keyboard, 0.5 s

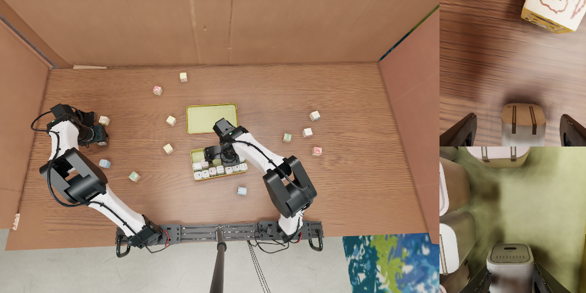R 28 905 224, -16 99 -5, -16 3 99, 30. L -517 904 314, -4 98 18, 98 0 22, 58. Camera 932, 0 96 29, 100 0 0

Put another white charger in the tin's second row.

R> z15 L> x36
